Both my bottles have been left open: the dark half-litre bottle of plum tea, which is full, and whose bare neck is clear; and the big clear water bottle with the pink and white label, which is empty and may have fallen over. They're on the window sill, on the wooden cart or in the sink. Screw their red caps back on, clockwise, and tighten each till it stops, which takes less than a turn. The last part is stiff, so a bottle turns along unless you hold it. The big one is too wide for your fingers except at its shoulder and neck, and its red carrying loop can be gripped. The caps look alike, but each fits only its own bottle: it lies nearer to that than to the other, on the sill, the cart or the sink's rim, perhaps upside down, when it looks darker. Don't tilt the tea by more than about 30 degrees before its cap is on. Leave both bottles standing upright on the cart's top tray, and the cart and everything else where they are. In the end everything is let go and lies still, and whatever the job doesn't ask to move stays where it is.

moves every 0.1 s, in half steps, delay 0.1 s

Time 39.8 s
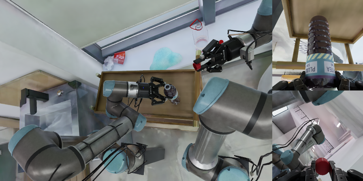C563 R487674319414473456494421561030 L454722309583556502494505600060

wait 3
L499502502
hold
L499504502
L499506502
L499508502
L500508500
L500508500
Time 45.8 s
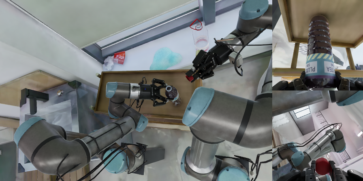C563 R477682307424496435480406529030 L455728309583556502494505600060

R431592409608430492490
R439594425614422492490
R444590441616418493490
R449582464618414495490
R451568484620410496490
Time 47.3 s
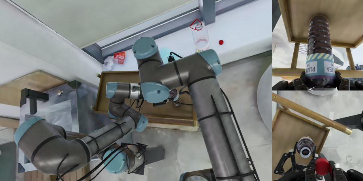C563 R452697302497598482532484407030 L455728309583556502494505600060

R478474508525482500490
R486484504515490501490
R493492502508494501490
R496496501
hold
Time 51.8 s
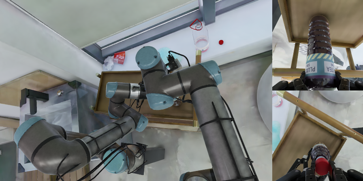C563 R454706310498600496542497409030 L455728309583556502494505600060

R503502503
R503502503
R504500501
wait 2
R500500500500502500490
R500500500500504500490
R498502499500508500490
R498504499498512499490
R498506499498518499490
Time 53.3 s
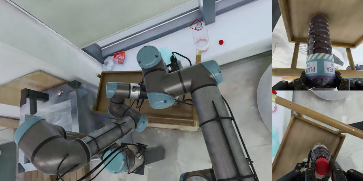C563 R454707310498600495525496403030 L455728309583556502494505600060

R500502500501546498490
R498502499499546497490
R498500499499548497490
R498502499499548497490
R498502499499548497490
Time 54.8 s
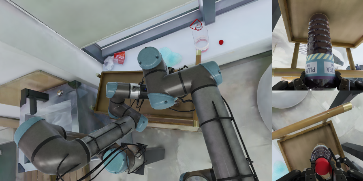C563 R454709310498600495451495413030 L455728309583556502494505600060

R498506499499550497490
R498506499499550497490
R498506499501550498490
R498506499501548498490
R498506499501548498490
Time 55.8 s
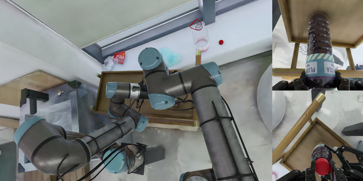C563 R454710310498600496414496448031 L455728309583556502494505600060

R500500500500490500490
hold
hold
R500500500500494500490
R500500500500490500490
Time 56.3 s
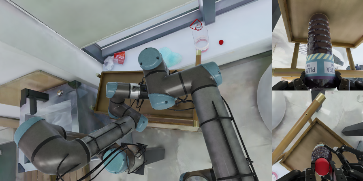C563 R454710310498600496417496445030 L455728309583556502494505600060

R500500500500492500490
R500500500500494500490
hold
hold
R500502500500504500490
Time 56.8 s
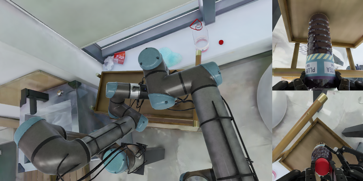C563 R454710310498600495419496442030 L455728309583556502494505600060

R500502500500508500490
R500502500500516500490
R500502500500522500490
R500502500501532498490
R500502500501538498490
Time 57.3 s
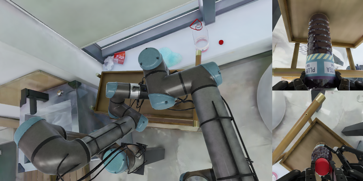C563 R454710310498600495415496448030 L455728309583556502494505600060

R500502500499548497490
R500502500499556497490
R500500500500500500490
R500500500500500500490
R500500500500490500490
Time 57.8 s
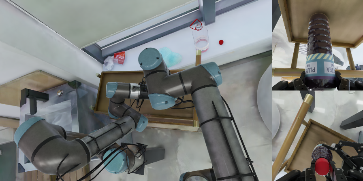C563 R454710310499600496407497463031 L455728309583556502494505600060

R500500500500494500490
hold
hold
hold
L497500501501500498528
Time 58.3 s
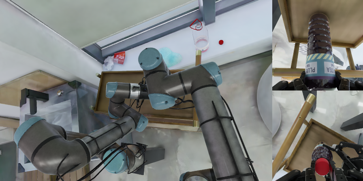C563 R454710310499600496408497460031 L455728309583556502494505600060

L497498501501500498528
L496496501501500498528
L494498500500500500528
L482482498501500498523
L469468498499500497508
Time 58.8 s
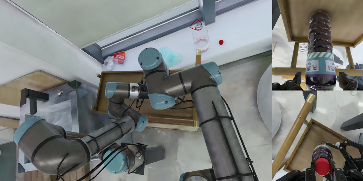C563 R455710310499600496408497460031 L454728309584555503494504600087

L450444498500500494500
L435424497499500489500
L427410503500500487500
L422402506501498484500
L432400528507494479500
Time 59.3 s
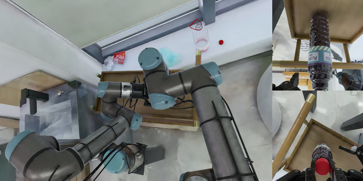C563 R454710310499600496408497460031 L445718310586551503494504600087

L441402550511490472500
L461426548510490476500
L475450538508492484500
L486474523503496491500
L494488513
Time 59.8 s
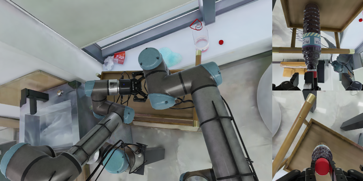C563 R454710310499600496408497460031 L439706315591541509490501600087

L496496505
hold
hold
hold
hold
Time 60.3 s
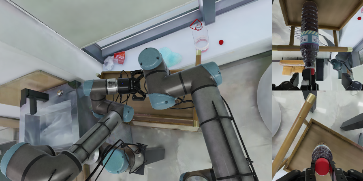C563 R454710310499600496408497460031 L438705316591540509490501600087

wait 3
R500498500
R500496500
R500494500
R500492500
R499492502
R499492502
R499494502
R499496502
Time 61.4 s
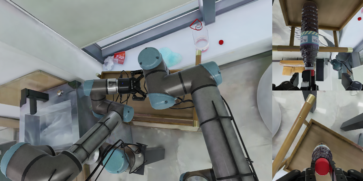C563 R454710310499600495408497460031 L438705316591540509490501600087

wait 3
R497498501 L503510497499500502500
R494500500 L505522491499500504500
R492500499 L506532487498502506500
R489502501 L510540484497502508500
R489502501 L510544482497502509500
R489502503 L510544482497502509500
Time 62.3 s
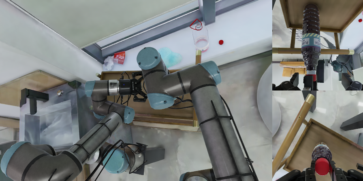C563 R453709310499600496408497460031 L439709314590542508491501600087

R489502503 L511546480497502509500
R489502503 L509546480495502509500
R489502503 L509546480495502509500
R487504502 L510546482495502509500
R487504502 L514546484496502507500
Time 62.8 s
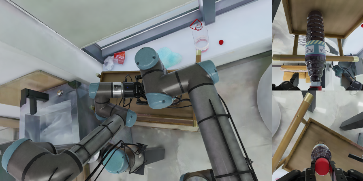C563 R452709311499600496408497460031 L440715311588546506492503600087

R487504502 L515544486497502508500
R491502501 L518542489498502506500
R494502500 L523542493
L525538496
L526536498
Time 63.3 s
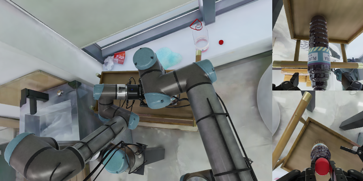C563 R450709311499600496408497460031 L443722309587549505492504600087

L526532498
L525530500
L523528501
L523526501
L521524501
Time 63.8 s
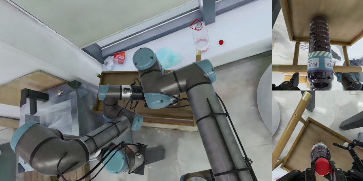C563 R450709311499600496408497460031 L447726309587549505492504600087

L520522503
L518520502
L516518501
L515516501
L512514502
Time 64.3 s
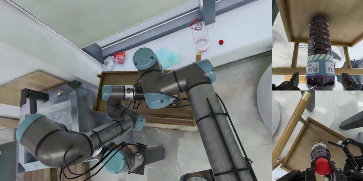C563 R450709311499600496408497460031 L449728310587549505492504600087

L510512501
L510512501
L508510501
L508510501
L508510501
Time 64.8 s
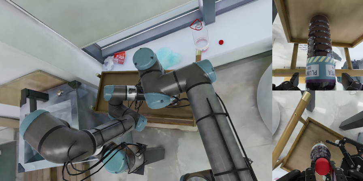C563 R450710311499600496408497460031 L451730310587549505492504600087

L508510501
L508508501
L506508500
L506508500
L506508502
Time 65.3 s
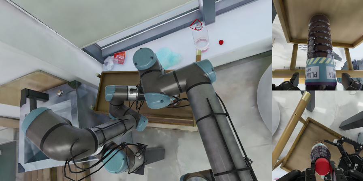C563 R450710311499600496408497460031 L452731310587549505492504600087

L506508502
L506508502
L506508500
L508508501
L508508501
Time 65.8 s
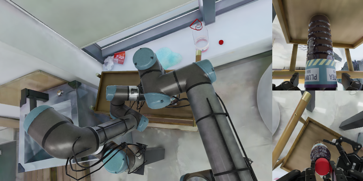C563 R450710311499600496408497460031 L453732310587549505492504600087

L506506502499500502460
L504504501499500502460
L502504501499500502460
hold
L501500503500500500460
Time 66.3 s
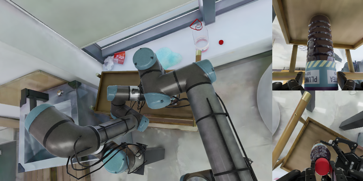C563 R450710311499600495408497460031 L453733310586550505492504600061

L502500501500500500460
L502500501500500500460
L502500501500500500460
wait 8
R500500500499496502490
R500500500499490502490
R500502500501486503490
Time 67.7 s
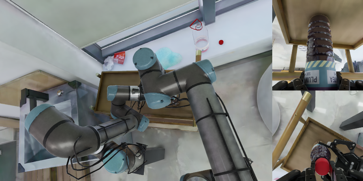C563 R450710311499600496409497459031 L453733310586550505492504600061

R500504500501484503490
R500504500500488500490
R500506500500492500490
R500504500
R500506500
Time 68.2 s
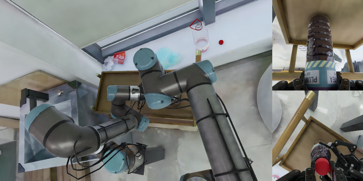C563 R450710311499600496411497454031 L453733310586550505492504600061

R500508500500502500490
R500508500500508500490
R500508500500514500490
R500508500500520500490
R500506500498526499490
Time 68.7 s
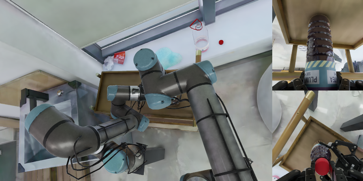C563 R450710311499600496410497456031 L454733310586550505492504600061

R500506500498532499490
R500504500498538499490
R500506500498542499490
R500506500499550497490
R500508500499556497490
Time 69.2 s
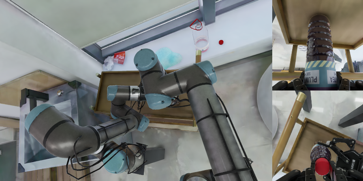C563 R450711311498600496404497474031 L454733310586550505492504600061

R500508500499562497490
R500508500499566497490
R500508500499568497490
R500508500499568497490
R501508498499568497490
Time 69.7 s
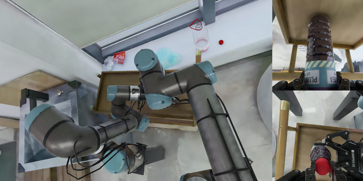C563 R450711311499600496400499507031 L453733310586550505492504600061

R501506498497570497490
R501506498497570497490
R501504498497570497490
R501504498497570497490
R501504498497582497490
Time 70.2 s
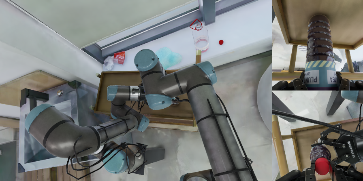C563 R450711311499600497406500533031 L453733310586550505492504600061

R501504498497580497490
R501504498496568499490
R501504498498556499490
R501504498498548499490
R501504498498544499490
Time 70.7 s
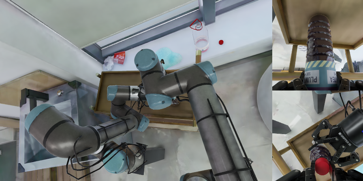C563 R450711311499600496424501566031 L453733310586550505492504600061

R501504498498542499490
R501504498498540499490
R501504498498540499490
R501504498498538499490
R501504498498538499490
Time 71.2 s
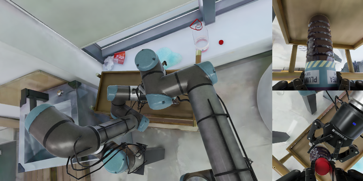C563 R450711311498600496440502580031 L453733310586550505492504600061

R499502497499538497490
R501502498499538497490
R501502498499538497490
R501502498499538497490
R500500500500500500490
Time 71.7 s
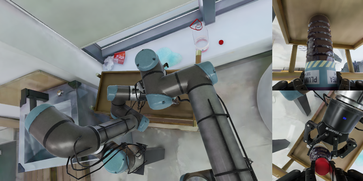C563 R451712311498600496457503590030 L454733310586550505492504600061

R500500500500500500490
R500500500500494500490
hold
hold
hold
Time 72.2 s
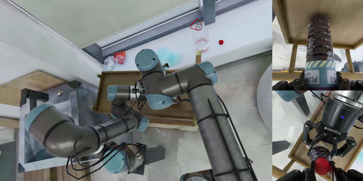C563 R451712311499600496457503590030 L454733310586550505492504600061

L498498499500502500527
L496496501500502500527
L496496501500500500527
L494494500500500500527
L478472501501500498523
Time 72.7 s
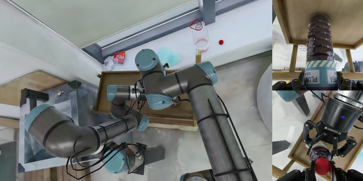C563 R451712311499600496457503590030 L453733310587550504493504600072

L462452500501500498508
L443424500499500496500
L429404499
L423392510501498492500
L423386521503496491500
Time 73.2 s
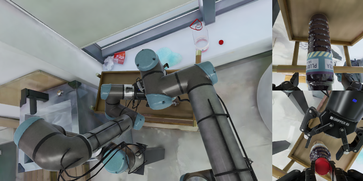C563 R451712311499600496457503590030 L446723310587549504493505600087

L434386554508494484500
L447388583511492479500
L463416574510492482500
L477444556508494488500
L487470534504496493500
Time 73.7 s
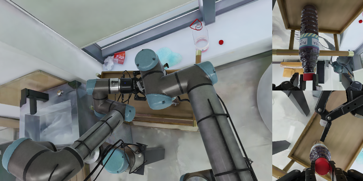C563 R451712311499600496457503590030 L438708318591540508490501600087

L492486516
L495494509
L496498505
hold
hold
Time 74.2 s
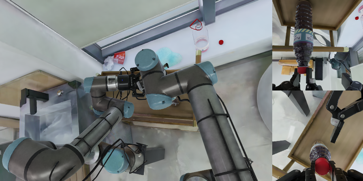C563 R451712311499600496457503590030 L437706321592539510489500599087

hold
hold
hold
R500500500500500500516
R500498500500500500516
R500498500500500500516
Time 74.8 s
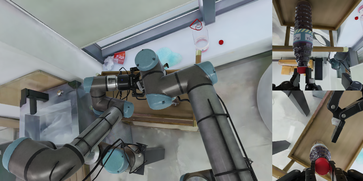C563 R451712311499600496457503590030 L437706321592539510489500599087

R500496500500500500516
R499470502500500500513
R501444503
R501422503500484500512
R501406504501468503512
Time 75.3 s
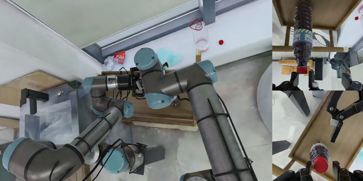C563 R451709311499600496457503590046 L437706321592539510489500599087

R503398505501452503524
R503394505501442503524
R503418503501414503514
R503442503503388505512
R504466501503364505500
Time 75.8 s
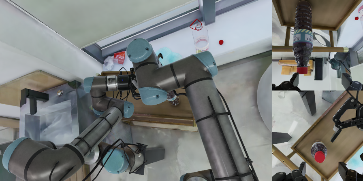C563 R450694312499600496430502572070 L437706321592539510489500599087

R504482501503348505500
R504490501503382505500
R504494501501418503500
R502496501501454503500
R502498501502478501500
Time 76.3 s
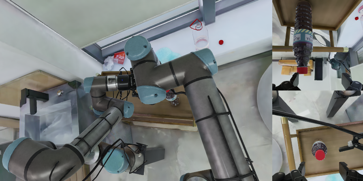C563 R451692312499600496402499519070 L437706321592539510489500599087

R502498501500490500500
hold
hold
hold
hold
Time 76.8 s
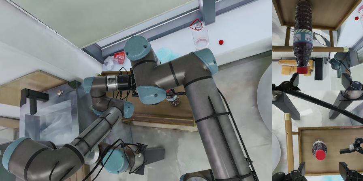C563 R451692312499600496401499514070 L437706321592539510489500599087

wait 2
R501502504
R503506516500496500500
R506512534502490501500
R509518556501484503500
R514528578503478503500
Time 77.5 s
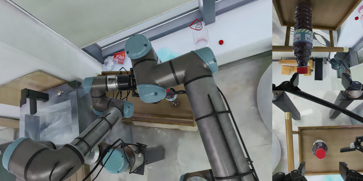C563 R451692314499600496401499512070 L437706321592539510489500599087

R519536601503470503500
R525546622503464503500
R533558642504458501500
R542568659506452502500
R552582673506448502500
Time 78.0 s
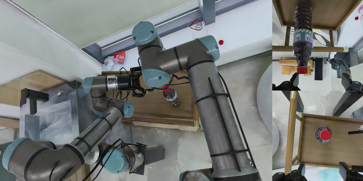C563 R455699331498600497400498495070 L437706321592539510489500599087

R565594684506444502500
R575606692506440502500
R588618696506438502500
R599630696506436500500
R610642693506434500500
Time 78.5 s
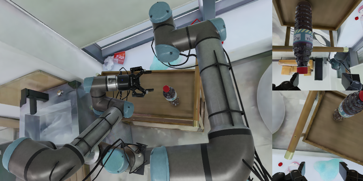C563 R464712357498600500405498468070 L437706321592539510489500599087

R588612646506450500500
R596620642506448500500
R605630639504446499500
R621646644504442499500
R633662646505438497500
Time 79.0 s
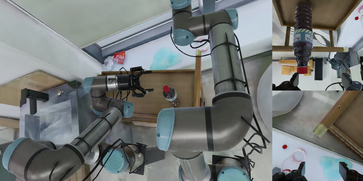C563 R481733383498600502420499440070 L437706321592539510489500599087

R642672638507436498500
R609634602505452497500
R611636592505452497500
R611636584505454497500
R618646582505452497500
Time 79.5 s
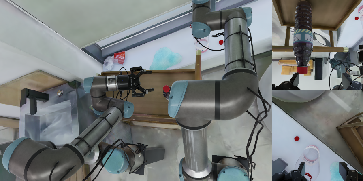C563 R500755401498600504440502420070 L437706321592539510489500599087

R624650577505450497500
R621648568505452497500
R612638556503456497500
R599624546503460497500
R585608535503466497500
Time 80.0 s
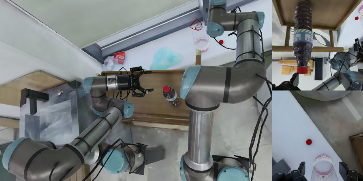C563 R518777412498600506461505408070 L437706321592539510489500599087

R568586525503474497500
R549564516503482499500
R530540510501488498500
R517524506500492500500
R507512504
